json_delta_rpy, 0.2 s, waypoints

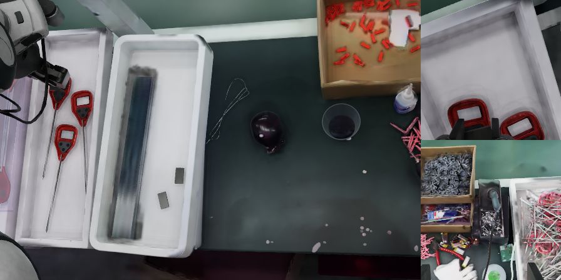R 353 -369 404, 49 0 -87, -3 -100 -2, 89. L 557 578 132, -2 1 -100, -34 -94 0, 29. Camera 261 51 985, 20 25 -95, 4 -97 -25

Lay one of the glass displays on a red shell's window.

{"left": {"position": {"x": 13.8, "y": 7.5, "z": -3.7}, "rotation": {"roll": -0.9, "pitch": -1.4, "yaw": -2.4}, "grip": 0.05}}
